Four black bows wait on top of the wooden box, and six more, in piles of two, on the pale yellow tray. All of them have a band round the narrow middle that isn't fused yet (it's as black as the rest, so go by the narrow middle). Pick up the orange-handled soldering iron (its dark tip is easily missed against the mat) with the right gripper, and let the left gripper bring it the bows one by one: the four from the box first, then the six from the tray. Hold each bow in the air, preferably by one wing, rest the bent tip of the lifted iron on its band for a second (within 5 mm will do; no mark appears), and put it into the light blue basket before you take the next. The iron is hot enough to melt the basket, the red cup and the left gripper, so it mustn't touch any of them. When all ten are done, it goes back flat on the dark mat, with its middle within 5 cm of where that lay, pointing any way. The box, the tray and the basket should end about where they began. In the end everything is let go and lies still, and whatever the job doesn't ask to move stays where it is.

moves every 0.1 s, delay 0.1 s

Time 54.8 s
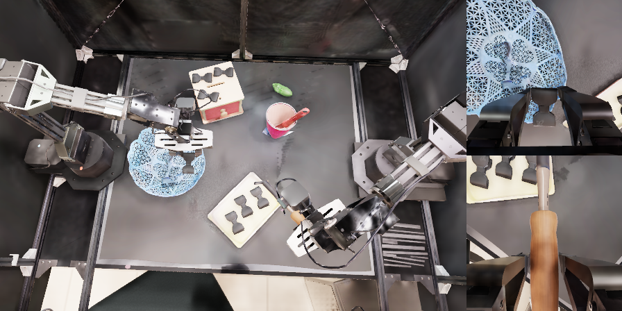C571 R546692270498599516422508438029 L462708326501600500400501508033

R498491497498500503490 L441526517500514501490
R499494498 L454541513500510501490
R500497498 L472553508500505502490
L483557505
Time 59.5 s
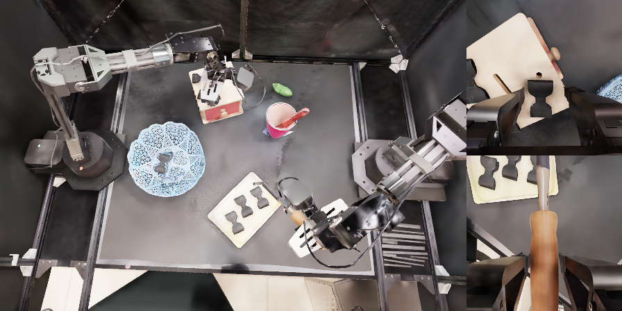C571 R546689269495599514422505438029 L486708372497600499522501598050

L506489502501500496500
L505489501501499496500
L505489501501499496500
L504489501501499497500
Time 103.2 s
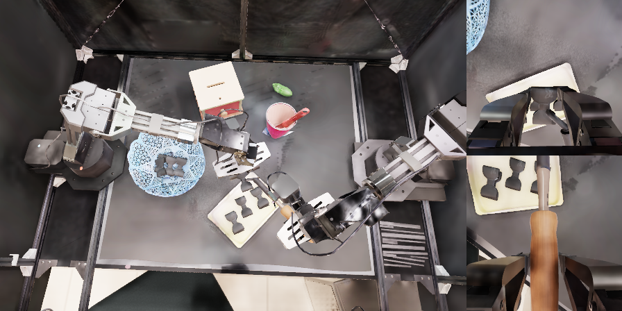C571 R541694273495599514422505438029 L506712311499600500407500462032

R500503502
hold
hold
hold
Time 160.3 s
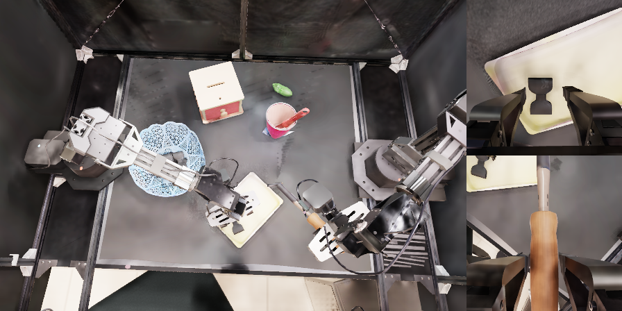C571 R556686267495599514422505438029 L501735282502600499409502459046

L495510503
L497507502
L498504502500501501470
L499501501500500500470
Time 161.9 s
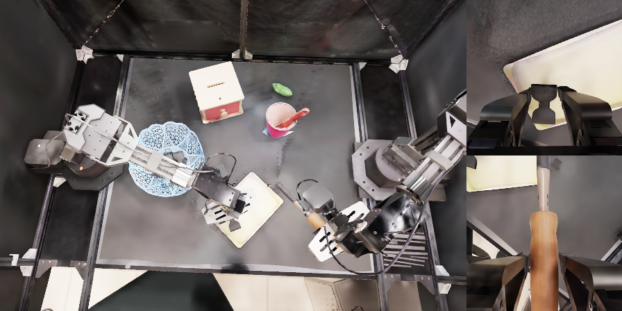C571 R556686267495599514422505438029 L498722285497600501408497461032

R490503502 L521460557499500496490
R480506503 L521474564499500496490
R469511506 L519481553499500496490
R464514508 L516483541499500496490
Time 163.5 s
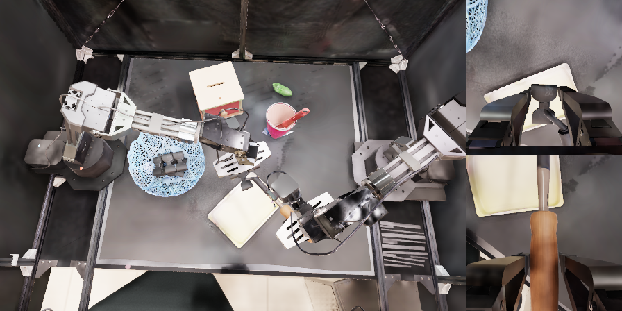C571 R540694273495599514421504438029 L506712311500600501407500462032

R500503501
R501502500
hold
hold
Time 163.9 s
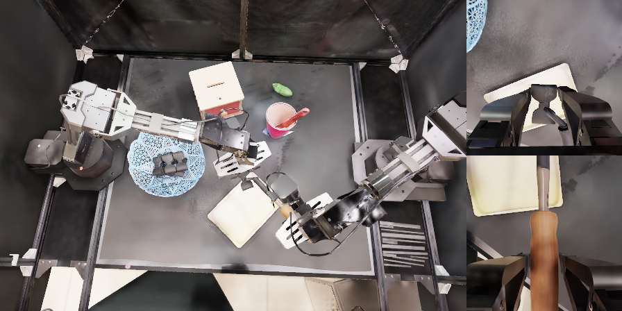C571 R540694273495599514422505438029 L506712311500600501407500462032

hold
hold
hold
hold
hold
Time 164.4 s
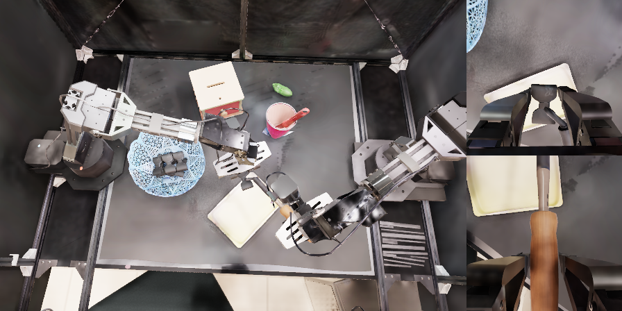C571 R540694273495599514422505438029 L506712311500600501407500462032

hold
hold
hold
hold
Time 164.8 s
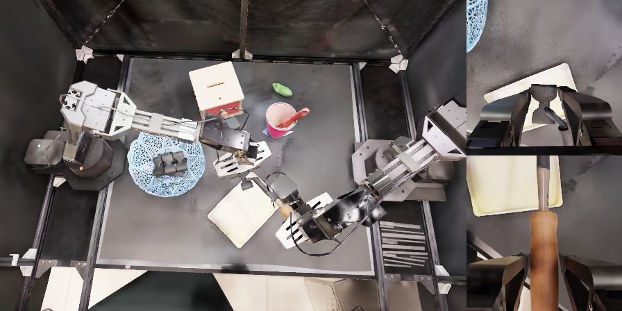C571 R540694273495599514422505438029 L506712311500600501407500462032

R510490495500499500490 L487500503500501500490
R519481491500498501490 L475499508500502500490
R528494510501492504490 L453498514500504501490
R532509530501485507490 L438499519500506501490
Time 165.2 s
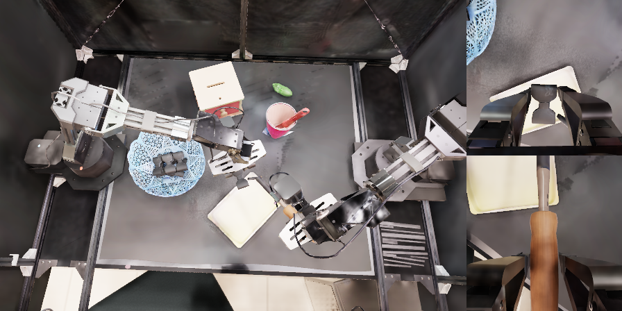C571 R546693273495599516424506435029 L499710313501600501407501464032

R529523548502482509490 L430501523500506501490
R526528555503482510490 L428503524500506502490
R525531556503482510490 L426504524500506502490
R525532556503482510490 L426505523500506502490
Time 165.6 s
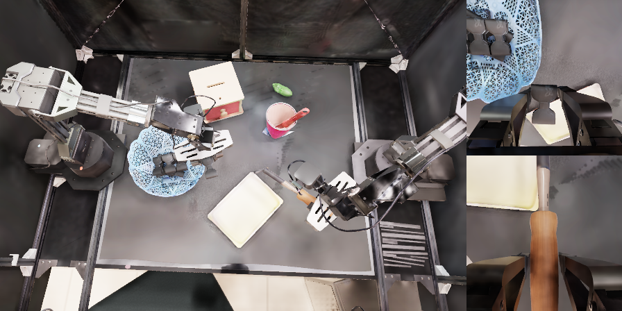C571 R557703291481597516441501420029 L475707321502600500404502472032

R525534556503482509490 L429513522500506503490
R525534555503482509490 L431521521500505504490
R523536552503484509490 L448538516500503504490
R522538549503485508490 L462551511500502504490
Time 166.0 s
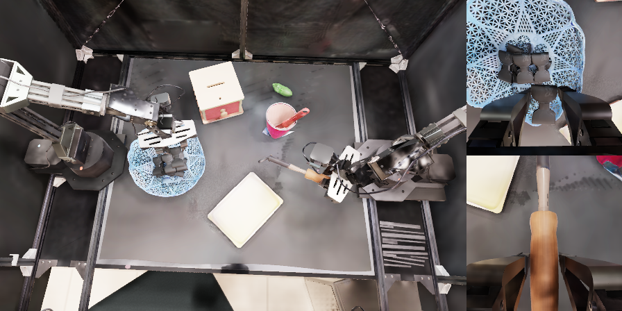C571 R567714310467593513461499408029 L454710328504600500403504478032

R515541533503490505490 L476555506500501504490
R508542519501495503490 L483551504500501504490
R504537505501496501490 L487537502500501505490
R502531502 L489523501500501505490
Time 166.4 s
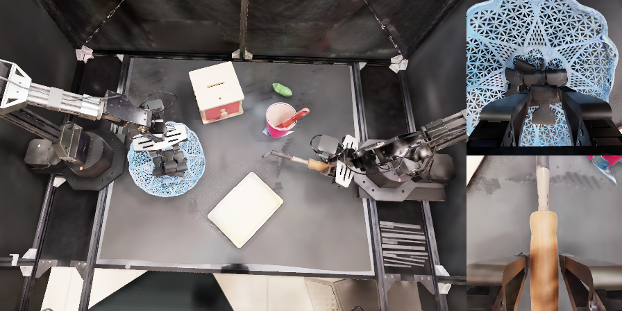C571 R571728319460591512469499405029 L450723330505600500402505478032

R501523500 L490515501500500505490
R501518499 L490513501500500505490
R501512499 L490513501500500505490
R502507499 L491513500500500506490
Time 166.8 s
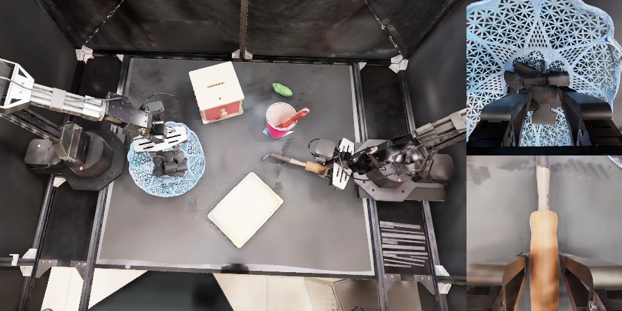C571 R570734319459590513469499405029 L449725330504600500402504479032

R502504500 L494509501500500504490
R503504500 L495505500
R503504500 L497503500
R502504500
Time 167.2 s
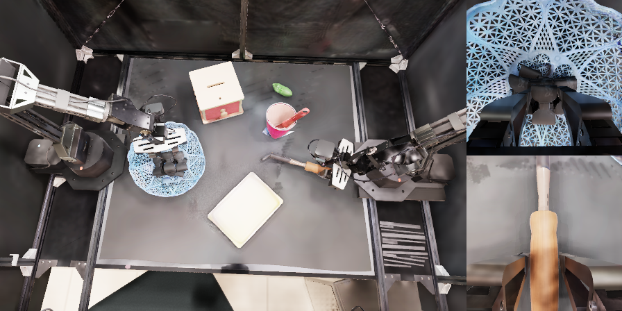C571 R570734319459590513470500405029 L448727330501600500402501478032

R502503500
R501502500
hold
hold
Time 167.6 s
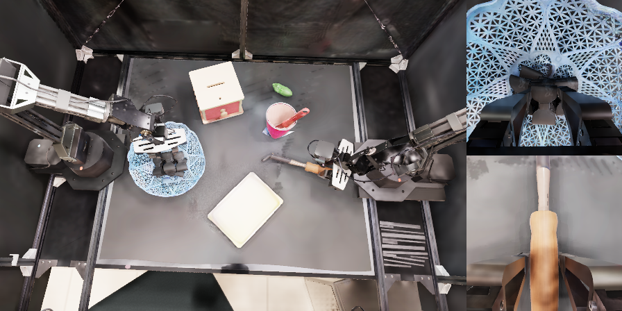C571 R571735319460591513470500405029 L448727330500600500402500479032

hold
hold
R500500500500500500525 L500500500500500500514
R500500500500500500525 L500499500500501500511
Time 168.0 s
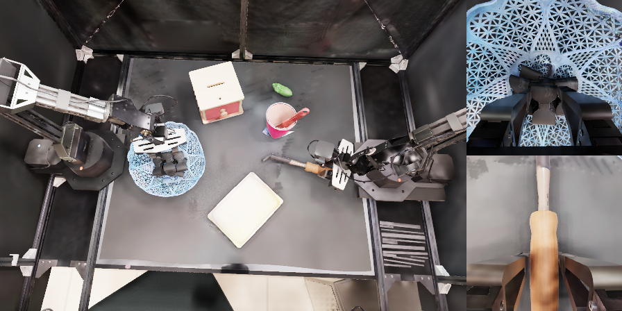C571 R571735319460591513470500405041 L448727330500600500402500479038

R500500500500500500520 L500500500500500500508
hold
hold
hold
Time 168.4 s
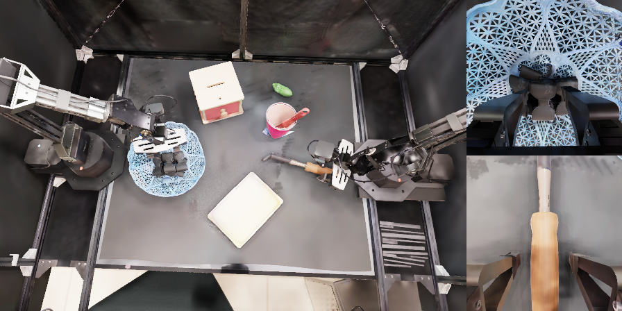C571 R571735319460591513470500405052 L448727330500600500402500479042

hold
R505487499 L500488500
R509475497 L500476500
R514458495 L502457500
R515445491 L504445500
R513449491 L504449500
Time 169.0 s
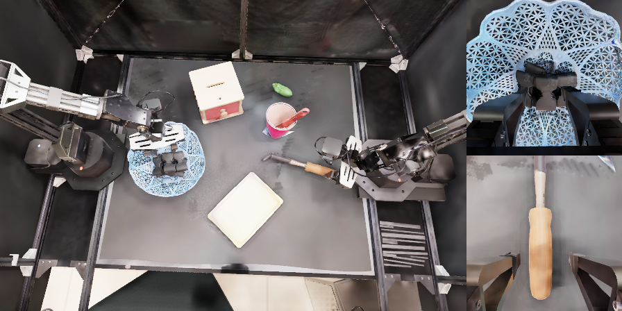C571 R576723319461591514469501405052 L447716330499600500402499479042

R510459492 L503458500
R504475495 L503475500
R500486496 L504487500
R497492497 L504493500
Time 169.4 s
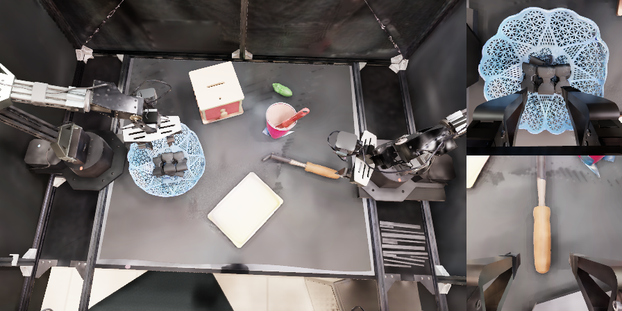C571 R580714317461591513469500405052 L446707330499600500402499479042

R496494497 L504494500
R496494497 L504494500
R496494497 L504494500
R497495497 L503496500
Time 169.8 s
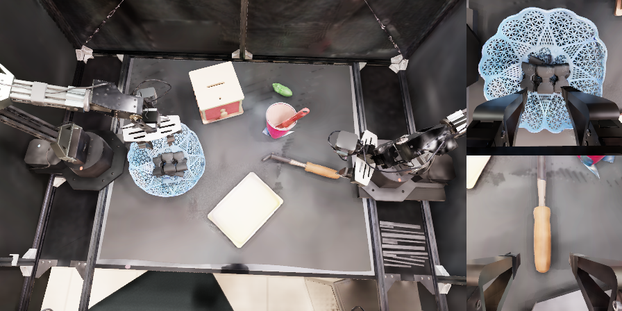C571 R579714317461591513469500405052 L447706331500600500402500479042

R498497498 L502498499
R499499499 L501498499
hold
hold
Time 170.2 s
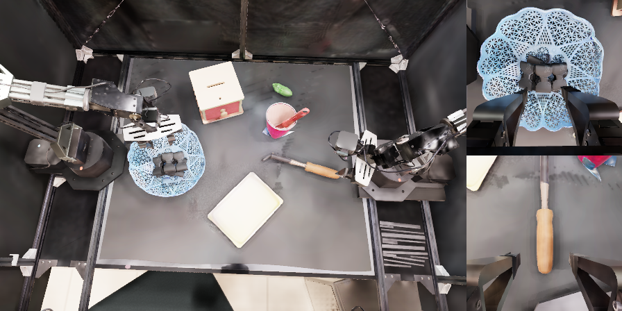C571 R579713317460591512470500405052 L447706331500600500402500478042

hold
hold
hold
hold
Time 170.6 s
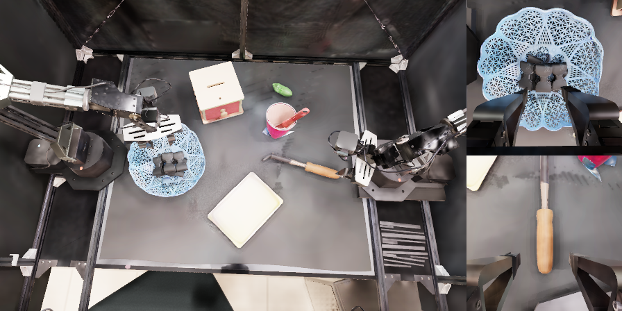C571 R579713317460591512470500405052 L447706330500600500402500479042

hold
hold
hold
hold
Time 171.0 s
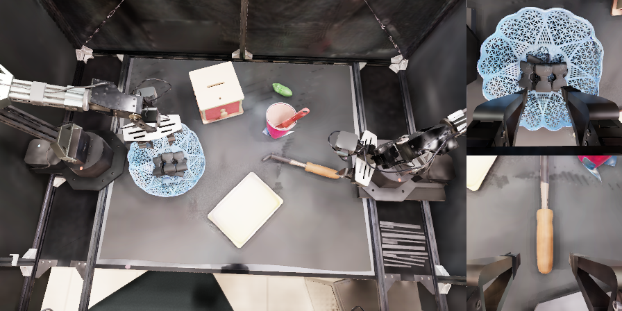C571 R579713317460591512470500405052 L448706330500600500402500479042

hold
hold
hold
hold
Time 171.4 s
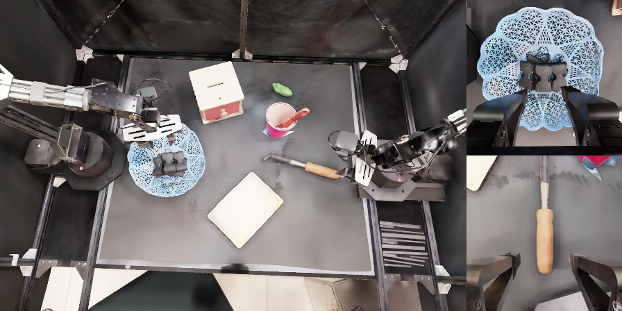C571 R579713317460591512470500405052 L448706330500600500402500479042

done
